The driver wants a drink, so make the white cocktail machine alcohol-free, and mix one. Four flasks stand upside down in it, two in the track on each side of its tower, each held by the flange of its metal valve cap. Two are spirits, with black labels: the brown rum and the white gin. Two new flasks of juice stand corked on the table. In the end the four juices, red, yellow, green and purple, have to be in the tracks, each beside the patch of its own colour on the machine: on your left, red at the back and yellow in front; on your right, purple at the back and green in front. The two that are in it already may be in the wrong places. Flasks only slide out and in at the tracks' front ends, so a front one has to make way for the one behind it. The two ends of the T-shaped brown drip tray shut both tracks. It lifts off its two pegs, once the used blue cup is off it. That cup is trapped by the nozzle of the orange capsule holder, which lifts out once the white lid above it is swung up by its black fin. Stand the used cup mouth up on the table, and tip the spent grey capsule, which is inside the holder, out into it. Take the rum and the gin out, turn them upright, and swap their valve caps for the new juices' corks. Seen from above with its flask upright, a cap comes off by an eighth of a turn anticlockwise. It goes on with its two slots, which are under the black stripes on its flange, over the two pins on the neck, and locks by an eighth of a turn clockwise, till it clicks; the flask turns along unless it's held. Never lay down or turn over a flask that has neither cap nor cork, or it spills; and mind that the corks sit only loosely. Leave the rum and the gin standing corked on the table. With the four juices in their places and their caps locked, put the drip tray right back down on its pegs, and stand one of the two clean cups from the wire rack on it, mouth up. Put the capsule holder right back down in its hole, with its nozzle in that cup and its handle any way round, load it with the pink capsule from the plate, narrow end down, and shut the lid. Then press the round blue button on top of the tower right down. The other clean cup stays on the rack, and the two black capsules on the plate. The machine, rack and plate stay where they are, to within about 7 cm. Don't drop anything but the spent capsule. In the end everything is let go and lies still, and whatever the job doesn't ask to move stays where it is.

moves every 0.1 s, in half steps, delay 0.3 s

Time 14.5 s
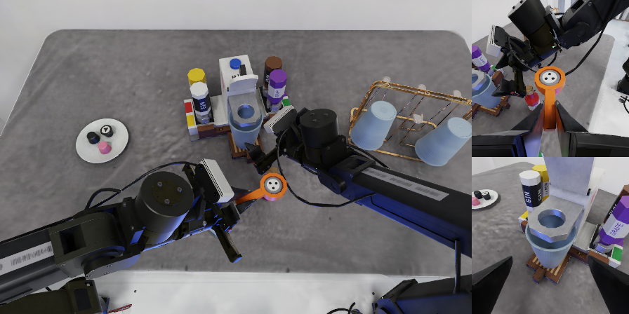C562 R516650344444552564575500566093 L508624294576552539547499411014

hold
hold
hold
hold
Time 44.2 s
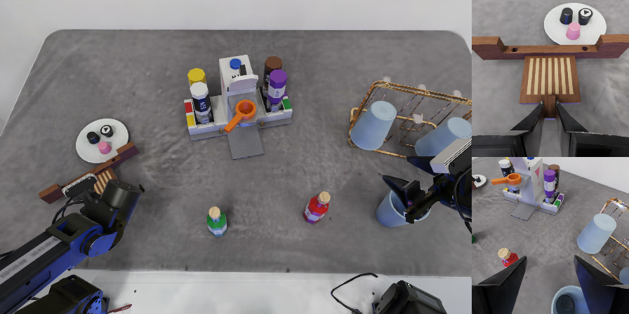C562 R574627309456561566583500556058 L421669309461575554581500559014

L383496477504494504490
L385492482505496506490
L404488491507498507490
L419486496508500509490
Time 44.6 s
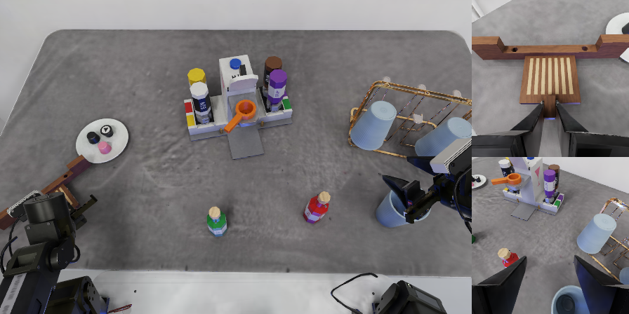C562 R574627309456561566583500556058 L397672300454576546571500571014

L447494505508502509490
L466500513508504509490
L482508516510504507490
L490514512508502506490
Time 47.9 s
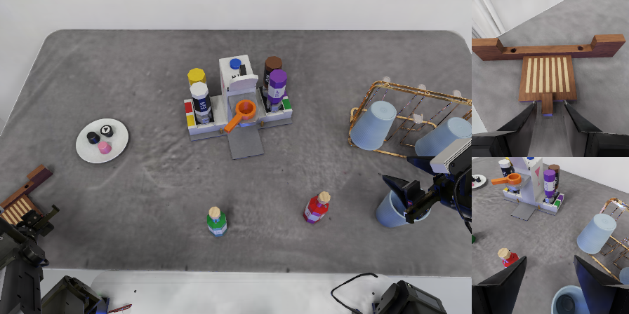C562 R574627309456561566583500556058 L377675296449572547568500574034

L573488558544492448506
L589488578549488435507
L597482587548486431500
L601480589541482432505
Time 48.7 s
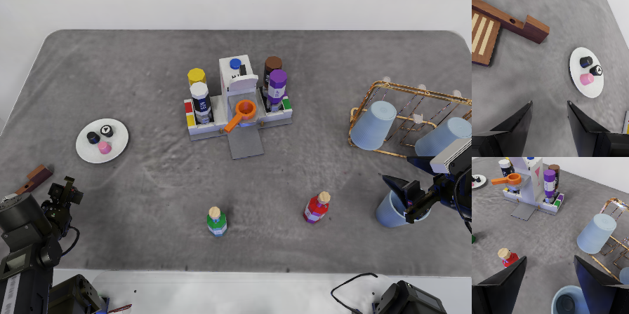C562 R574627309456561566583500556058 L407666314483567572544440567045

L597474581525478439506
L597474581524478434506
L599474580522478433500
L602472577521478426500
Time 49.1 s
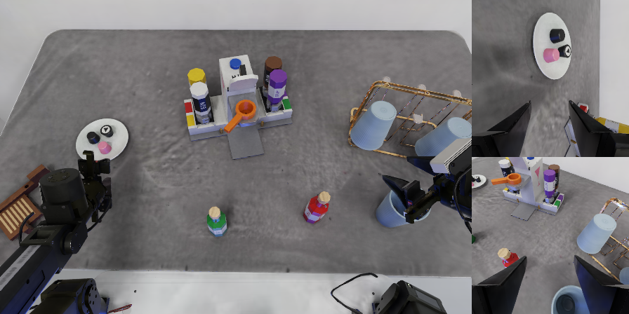C562 R574627309456561566583500556058 L427663329501559581510420559049

L602472575520480419500
L598474567520482410500
L595474562521482402500
L583474548517486397500
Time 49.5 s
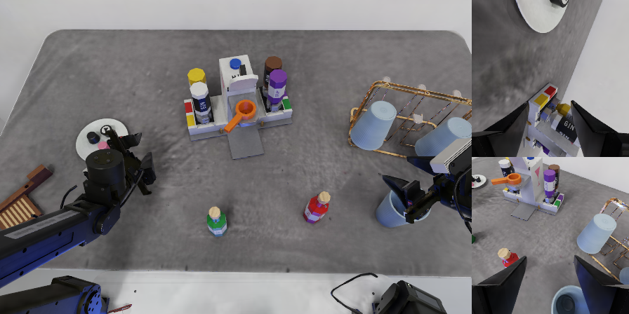C562 R574627309456561566583500556058 L448659345515545588467418548054

L574472538517490394500
L557476526514496403500
L546480517510500411500
L531484510508504432500
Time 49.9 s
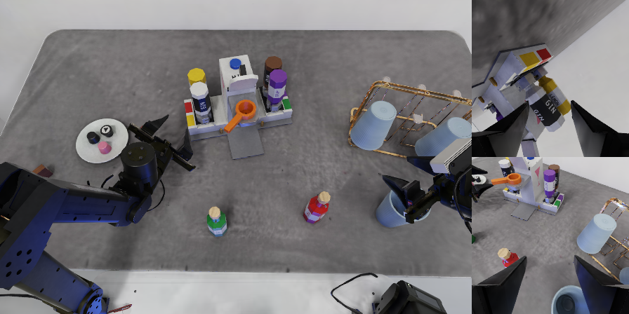C562 R574627309456561566583500556058 L466656356527522594421449535054

L523492504505504449500
L510498499501502472500
L504504496499502490500
L500508497
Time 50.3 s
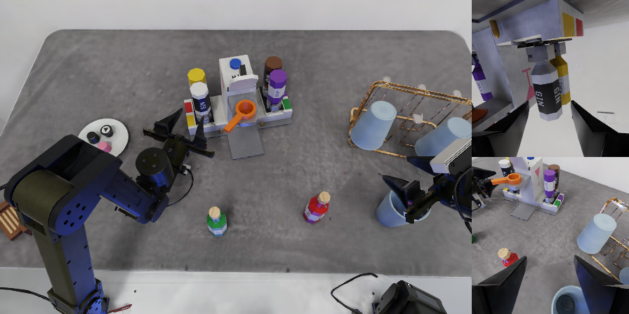C562 R574627309456561566583500556058 L474652360532500595406491532054

L499512499
L499512499
L499512499
L499510499
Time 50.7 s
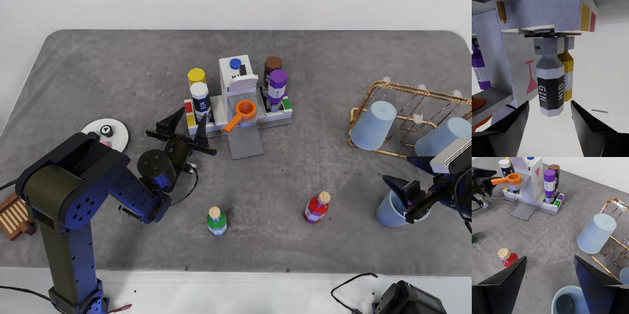C562 R574627309456561566583500556058 L476651360533496594405498533054

L500508497
L501504499
hold
hold
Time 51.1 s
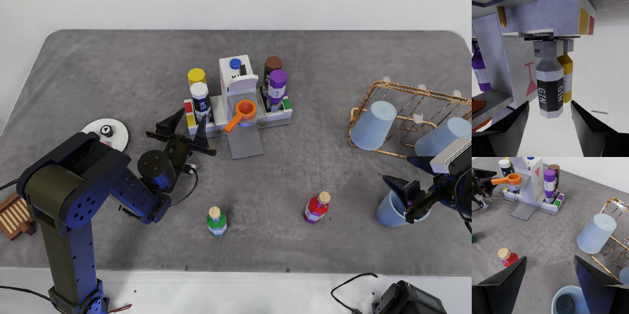C562 R574627309456561566583500556058 L475652359533497595405498532054

hold
hold
R470494500497498497500 L508504517499500499500
R442486502494496497500 L513506534496500498500
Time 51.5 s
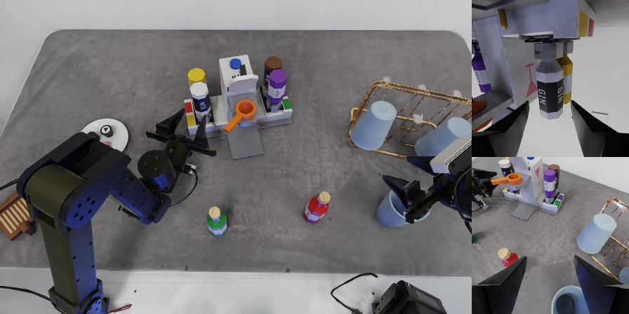C562 R574627309456561566583500556058 L475652359533497594405498533054

R416476504493496495500 L515506543
R399472506492500494500 L513504543
R391468509490502493500 L510502537
R395466513490506493500 L509500533
R393470514490506493500 L505502520
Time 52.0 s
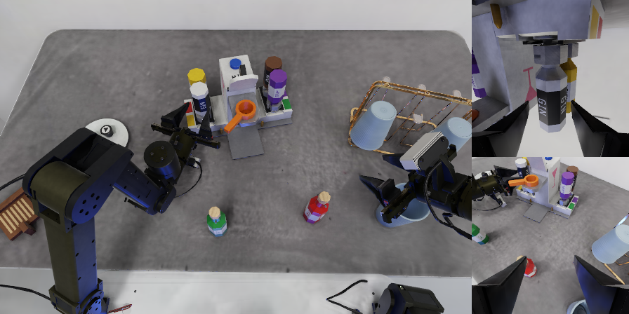C562 R560625308453565559578500563058 L478653366533498594406499533054

R392470513492504494500 L503502509
R391470511492502494500 L500502503500500500460
R392470510490500493500 L499500501501500499460
R403474508492500491500 L499500501501500499460
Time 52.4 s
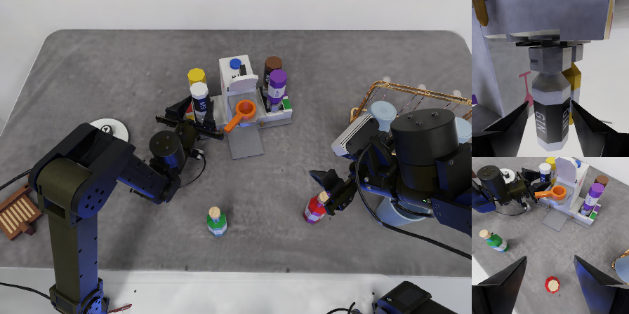C562 R536618309454572552575500567058 L480653370533499594406499533054

R416480507495500491500 L499498501500500500460
R440486506496502493500 L505500479500500500460
R459490506497502494500 L509502456
R483496505 L514494441
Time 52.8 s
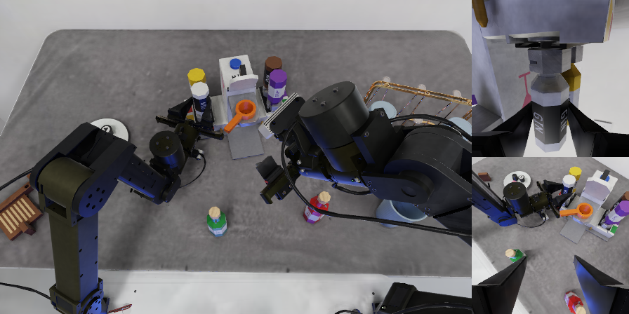C562 R514612310454577545571501570058 L480653371533499594406499533042

R498498504 L514488438
R505500506 L509474448506508516490
R504498507 L503460459516514532490
R504498507 L500442467535526555490
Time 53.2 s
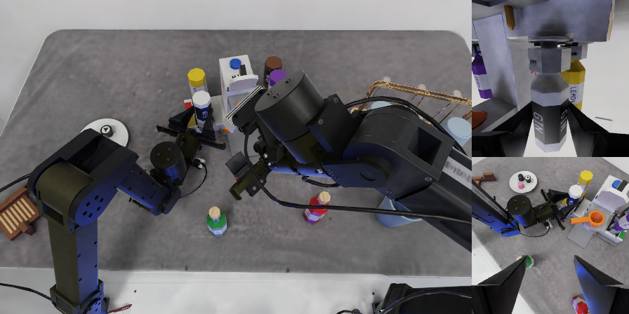C562 R506611310456579542571501571058 L481653362533499594406499533042

R504498507 L500440467547534574490
R503500506 L504444463556540581490
L510448461563542583490
L519454455569542580490
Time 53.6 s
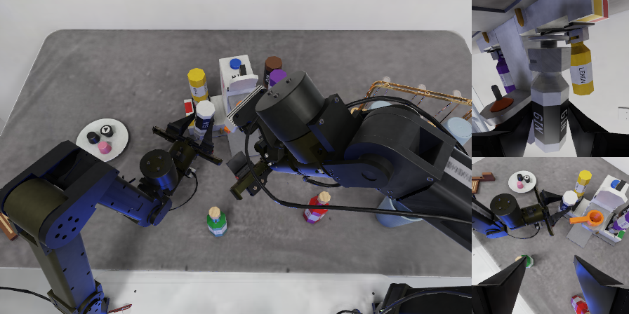C562 R507611310457579543571501570058 L482649354545501589414473544042

L522458450574542576490
L527464447579542571490
L530468445587542567490
L536474439591540560490
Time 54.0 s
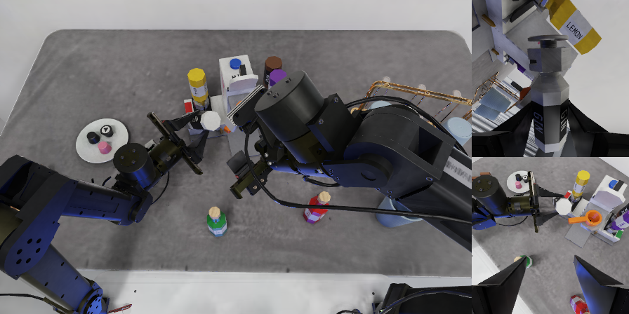C562 R507611310457579544572500570058 L483642347568501574454423544042

L539476439596538556490
L542478439600538549490
L542478439603538543490
L542478442608536537490
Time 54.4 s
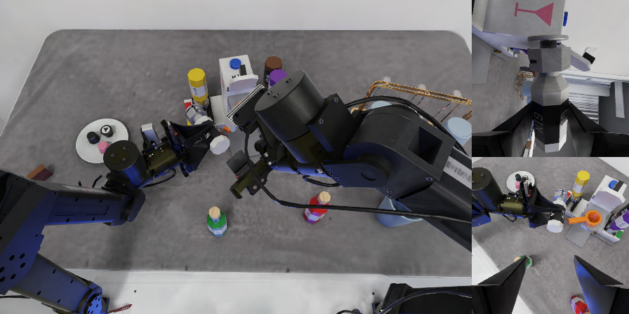C562 R507611310457579544572500570058 L489640337585502552498400507042

L540476446611536531490
L536474453612534524490
L531476457611534520490
L524478464607532512490
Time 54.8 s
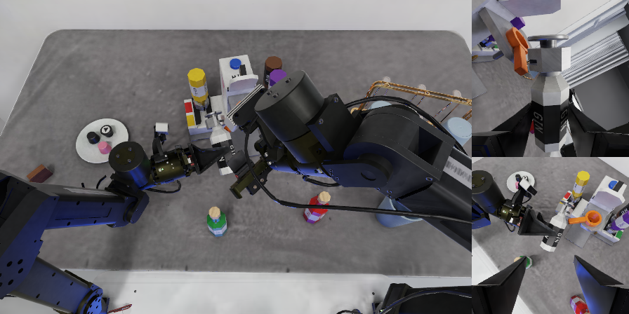C562 R507611310457579544572500570058 L497639325596502529518416449042

L520478468603530508490
L514480476583522502490
L511482482564516501490
L505484493537508499490
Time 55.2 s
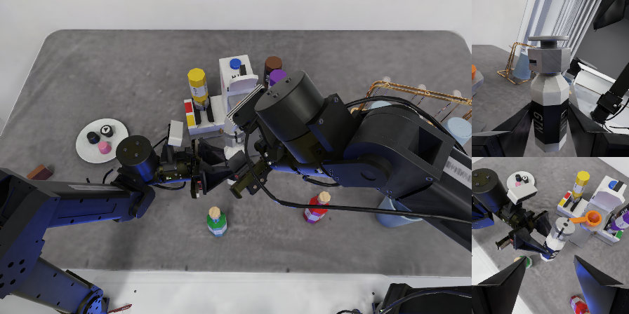C562 R507611310457579544572500570058 L503636317600502508508465407042

L503486497520504498490
L500486500511502498490
L501486501509500497490
L501486501507500496490
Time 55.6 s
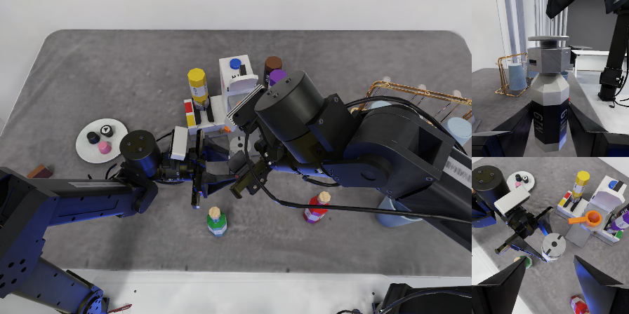C562 R507611310457579544572500570058 L504636314600502499499495400042

L501486501507500496490
L501488501506500497490
L500494500
hold
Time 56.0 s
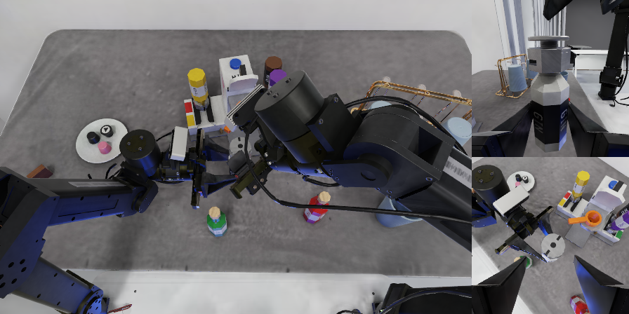C562 R507611310457579544572500570058 L504635314600502498499498400042

hold
hold
R495514507502488511500
R491528517506476524500
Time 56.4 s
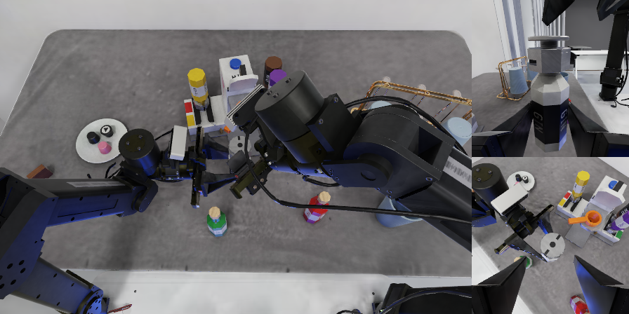C562 R507611310457579544572500570058 L504634314600501499499499400042

R478530520505476523500
R464524520505480517500
R465524516504488510500
R470522514503492506500
R480510508503496503500
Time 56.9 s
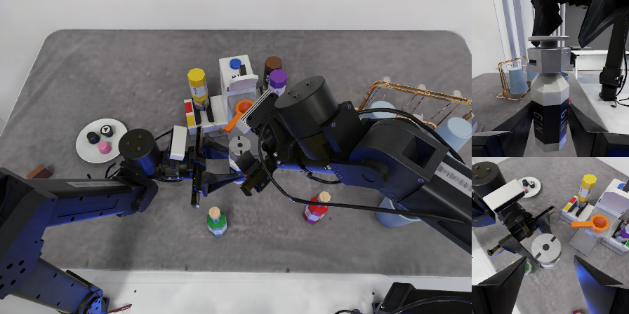C562 R506617314446573541566506575058 L504634314600501498498499400042

R490500501
R496496498501496501460
R497496497501496501460
R497496497500498500460
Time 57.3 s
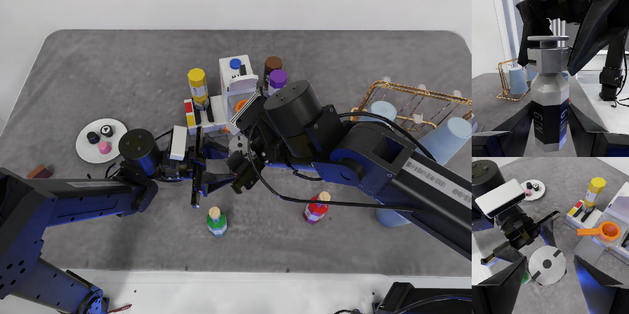C562 R502621317443572540563507577058 L504634314600501498498499400042

R499498499500498500461
R499498499500498500461
R499498499500498500461
hold
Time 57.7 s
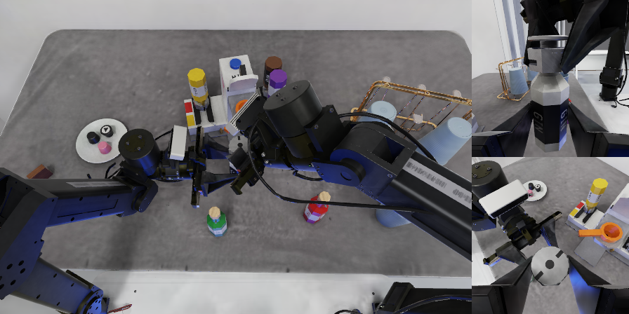C562 R502621316442571539562507578039 L504634314600501499499499400042

hold
R499498499503482500490
R497500497506462500490
R496500496507450499490
R496498496510444499490
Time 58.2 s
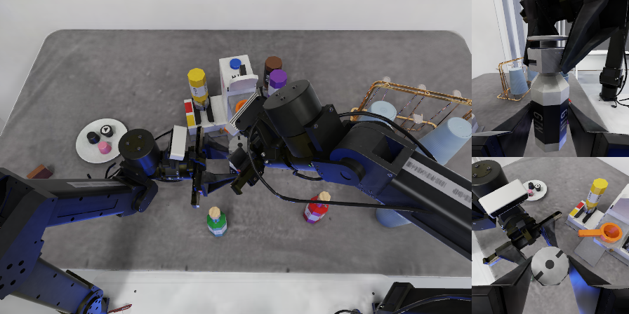C562 R502621316442571539561507579039 L504634314600501499499499400042

R497498494510442499490
R497500494510442499490
R499500493510442499490
R499498493511442500490
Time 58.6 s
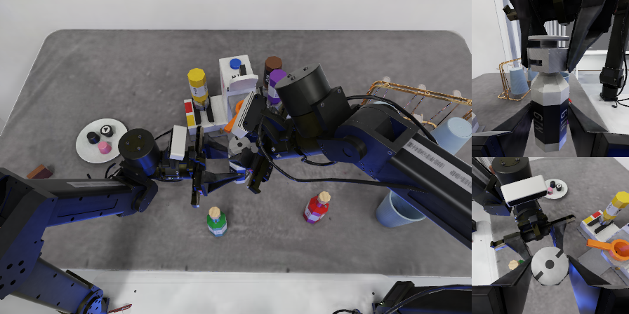C562 R501621316433571522534504594039 L504634314600501499499500400042

R499498493511450500490
R499500493510456502490
R497500494504474502490
R499498496503488503490
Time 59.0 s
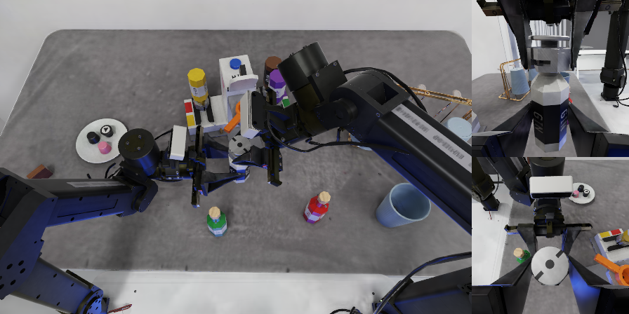C562 R501621316429571501501500600039 L504634315600501499499500400042

R501486499
R501474499
R501466499
R504468499
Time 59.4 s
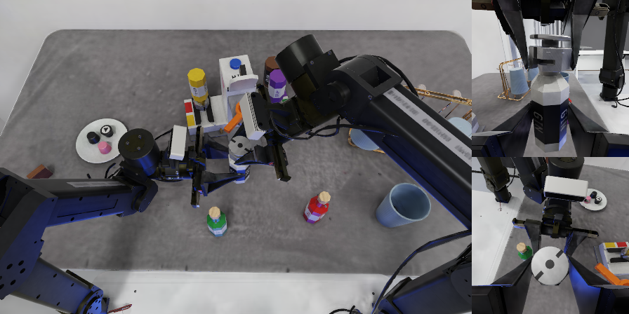C562 R501621315430571492487498599039 L504634314600501499499500400042

R504486499
R502500493 L498502510500494500490
R500504494 L498502510
R499502493 L500500508
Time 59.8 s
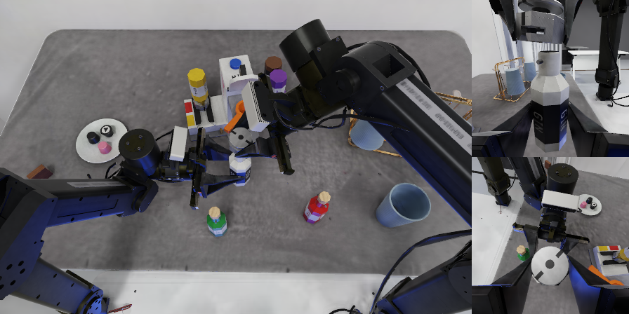C562 R501614316428570494487494599039 L504634313600501496496499400042

R499502493 L500500506
R499502493
R500502494
R499502496
